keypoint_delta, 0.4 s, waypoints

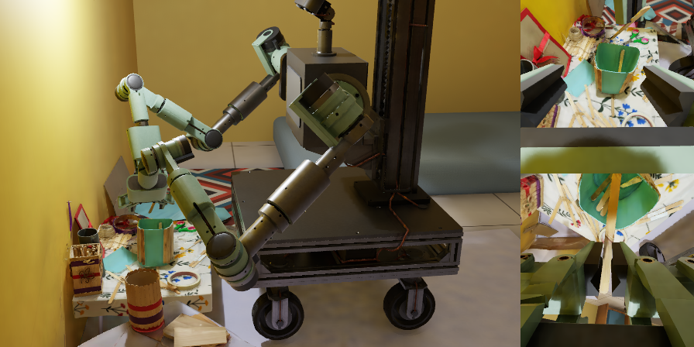R -303 654 1631, 21 88 -43, 77 12 62, 8. L -310 649 1517, -19 65 74, 97 1 24, 68. Base. Head 0 58. Camera 876, 0 34 94, 100 0 0

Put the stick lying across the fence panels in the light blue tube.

R491562511519481477516476466 L500500500504500501496500499 B500500500
